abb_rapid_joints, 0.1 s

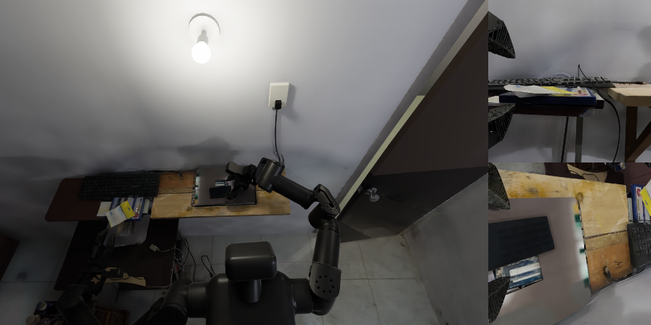R joints -80 -22 69 -88 -50 58 35, 525 103 65, 11 66 -74, 99 -17 0, 82. L joints -140 132 -130 -65 -45 -55 21, 337 661 28, 100 -7 -7, -7 -1 -100, 59. Camera -91 2 1206, 56 0 -83, -3 -100 -2
T_ROB_R: MoveAbsJ [-80.2,-21.7,68.6,-88.2,-49.7,57.8,34.9], vmax, fine, tool0;
T_ROB_R: g_MoveTo 81.7;
T_ROB_L: MoveAbsJ [-139.5,131.9,-129.9,-65.2,-45.1,-54.7,20.8], vmax, fine, tool0;
T_ROB_L: g_MoveTo 59.1;

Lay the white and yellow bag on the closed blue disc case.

Stop;
